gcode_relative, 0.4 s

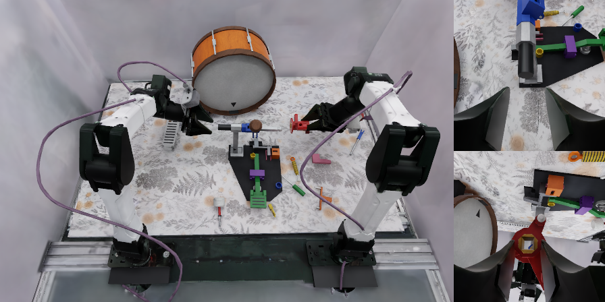R 387 -234 155, 12 44 -89, -99 2 -12, 28. L 385 96 165, -5 -96 -27, -100 5 -1, 43. Camera -126 23 853, 51 2 -86, 0 -100 -2

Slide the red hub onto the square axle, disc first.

T1 G91 G1 X1.4 Y5.0 Z-2.3 A-0.2 B0.4 C0.1 S0.0
T2 G91 G1 X0.0 Y0.0 Z0.0 A0.0 B0.0 C0.0 S44.1
